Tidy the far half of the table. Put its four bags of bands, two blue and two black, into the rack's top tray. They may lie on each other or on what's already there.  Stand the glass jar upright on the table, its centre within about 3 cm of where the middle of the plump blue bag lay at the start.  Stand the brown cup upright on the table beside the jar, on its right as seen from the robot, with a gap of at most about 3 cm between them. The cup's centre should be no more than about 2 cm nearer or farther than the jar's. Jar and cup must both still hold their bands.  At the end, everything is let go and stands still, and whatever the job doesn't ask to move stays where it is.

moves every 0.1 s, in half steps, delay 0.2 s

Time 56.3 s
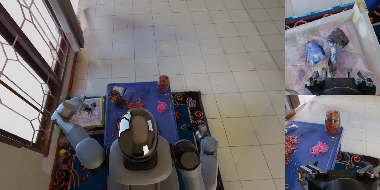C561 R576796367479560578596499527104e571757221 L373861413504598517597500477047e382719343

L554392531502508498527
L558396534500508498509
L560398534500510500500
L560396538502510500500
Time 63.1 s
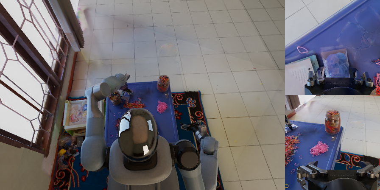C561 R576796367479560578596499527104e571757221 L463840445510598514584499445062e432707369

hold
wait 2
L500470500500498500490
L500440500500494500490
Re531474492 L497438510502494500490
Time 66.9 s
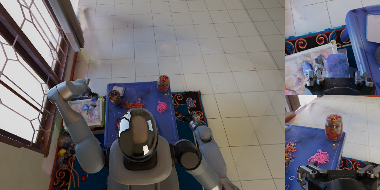C561 R569798388478559578596499528104e606751242 L391825424504598520599499483062e397682353

R481512566e544510584 L447550475502494500490
R485514567e547498589 L445550475502494502490
R484514564500498500500 L447550473500492502490
R484514564 L449550475500492500490e470546486
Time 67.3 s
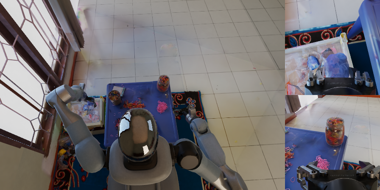C561 R563801403476558578596499530104e614755260 L379836418503598521599499489062e392691351

R488514565e522504581 L447550477500492500490e466548483
R486514565e525496586 L449550477502492500490
R488514565500498498500 L452548482502492500490
R485514567 L449548477500492500490
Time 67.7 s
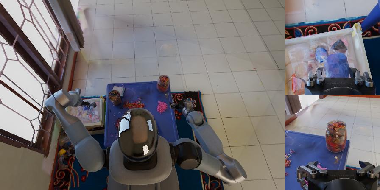C561 R559802414476558578595500530104e617757273 L371845414502598522600500493062e387699349

R487514567 L448548479502492500490
R483514566e500504575 L450552481502492500490
R484516564500500500500e504494575 L452556480500492500490
R492514565 L461554487502494500490e488564484
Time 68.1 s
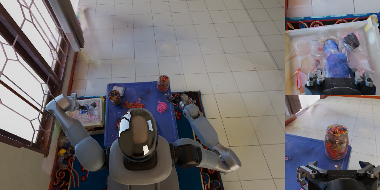C561 R553805429474558578595500532104e615761289 L360857408501598522600499499062e385710347

R490516559 L471548492502494502490e490558483
R495512540 L484532498
R498512532500500500500e505484537 L490524503
R496512530e511478540 L491520505502498500490
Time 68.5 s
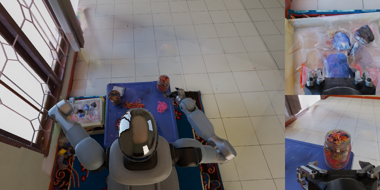C561 R550806439473557578595500533104e614762300 L355865406500598522600500503062e384719346

R504512531 L494520501
R506508517 L498512502
R504508513 L499510504500498500490
R502508514e509482521 L499510506
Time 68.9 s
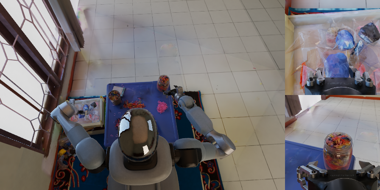C561 R549807443473557578594499533104e614760306 L354869406499598522600500504062e384723345

R500508514e511478526 L498510504
R508506515 L498508504
R509506507 L499504504
R507508507 L501502504502498500516
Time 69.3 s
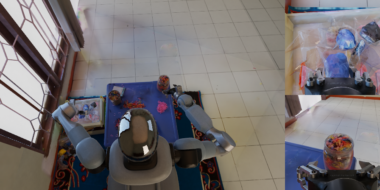C561 R548808446473557578594499533104e615759309 L354870406499598522600500504062e385725345

R503508508e508484515 L499502504502498500516
R502508512e510480519 L500502502500500498513
R511506511
R511506506 L498500504
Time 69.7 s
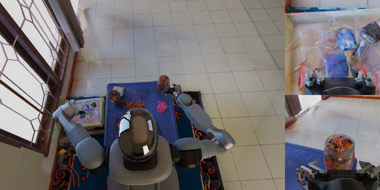C561 R546808447473557577594500533104e615758311 L354871406500597522600499505076e385726345

R510504501
R510504499
R510504499
R510504499
R508504499
R506504501
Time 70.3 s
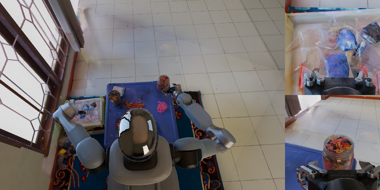C561 R547809448474557578594499533104e615757313 L354871407500597523600499505076e385727345

R504502501
hold
hold
hold
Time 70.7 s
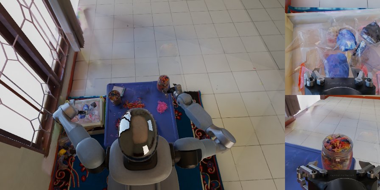C561 R548809448474557578595499532104e614757314 L354871407500597522600499505076e385724345

hold
R491502523500498502500 L500470500
R482504546 L500442498
R482504548 L497424496
R487504535 L500426486
R491504525e494490531 L502430482e462426467
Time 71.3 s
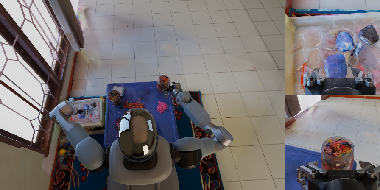C561 R545809454473557577594500533104e612758317 L354862407500597522600499504076e382717344

R489502525e496486532 L503432476e458430454
R490502527 L508432473
R491502525 L512436473
R487504523 L506444472
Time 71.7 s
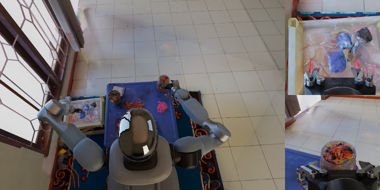C561 R544810459473557577594500533104e610758323 L354849402499597522600500504076e375703337

R491502525 L503452474
R491502519e495488524 L503466480
R492502517e499484524 L501484490e488488480
R494502517 L501496496
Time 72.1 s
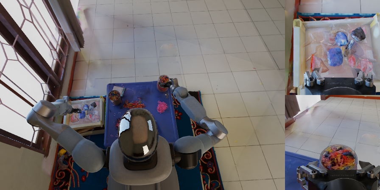C561 R541811464473557577594501533104e607758327 L355839397500597522600499504076e371694331

R498500512500500500471
R495500505500498500471
R498500502500498500479
R500500502500500500482
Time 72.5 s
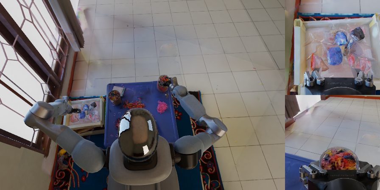C561 R541811466472557577594500534093e607756329 L355839397500597522600499504076e370693329

R500500500500500500482
R500500500500500500482
R500490500
R500482500
R500476502
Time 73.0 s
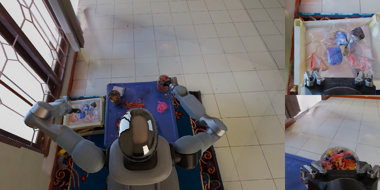C561 R541811466472557577594500534093e607756329 L355839397500597522600499505076e370693329

R499476506
R499472508e511478509
R499466508e513474512
R497462510
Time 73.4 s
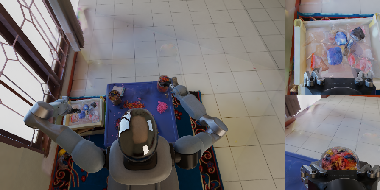C561 R541811464472559576594501533093e608755330 L355839397500597522600499505076e370693329

R495464509
R493468507
R495472507
R495474509e505486507
